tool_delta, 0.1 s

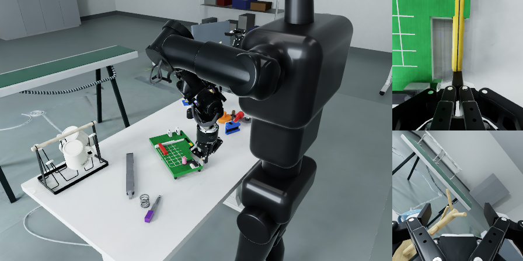R 127 390 1485, -89 2 45, 30 -72 63, 87. L 32 668 898, -4 98 17, 88 -5 48, 3. Camera 704, 0 52 86, 100 0 0

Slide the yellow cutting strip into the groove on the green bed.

L508501500500500500499
